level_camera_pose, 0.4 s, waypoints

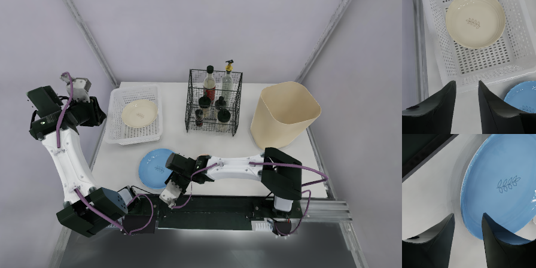R -116 780 242, -56 83 -4, -73 -47 50, 32. L -392 547 417, 8 56 83, 100 0 -10, 26. Camera 837, -1 86 51, 100 1 0
R471695310444583496427453550032 L402637354508556583600500490026

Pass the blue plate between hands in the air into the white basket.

R469702311447585498426455551031 L402637354508556583599500490026
